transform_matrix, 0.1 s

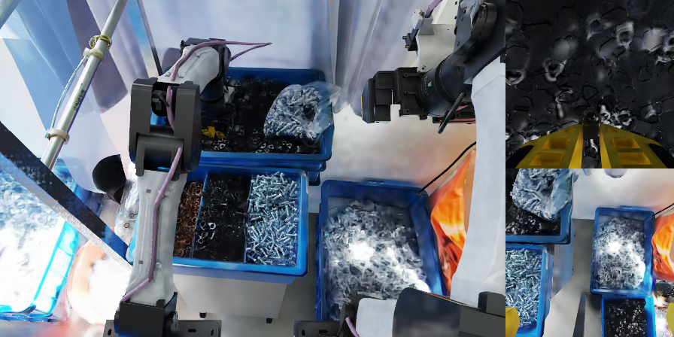R 272 -219 324, 48 -2 -88, 0 -100 2, 94. L 478 102 15, 0 0 -100, -17 -98 0, 11. Camera -87 9 710, 55 0 -83, 0 -100 0
right matrix: 0.875 0.003 0.484 0.272 0.013 -1.000 -0.017 -0.219 0.484 0.021 -0.875 0.324; gripper: 0.094
left matrix: 0.985 -0.175 -0.004 0.478 -0.175 -0.985 0.001 0.102 -0.004 0.000 -1.000 0.015; gripper: 0.011

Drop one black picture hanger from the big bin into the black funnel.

left matrix: 0.985 -0.175 -0.014 0.473 -0.175 -0.985 0.003 0.102 -0.014 0.000 -1.000 0.030; gripper: 0.006
